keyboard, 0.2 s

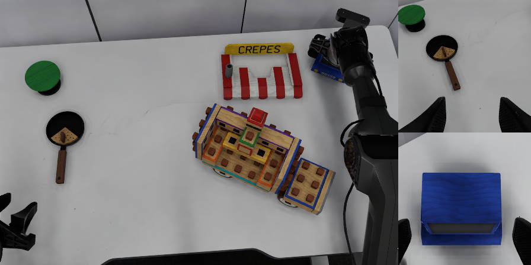R 343 874 589, 22 87 45, 90 -1 -43, 90. L -321 733 181, 23 66 71, 95 0 -31, 46. Camera 940, 0 92 40, 100 0 0

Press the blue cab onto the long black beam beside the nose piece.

R> d3 f8 w4 x1
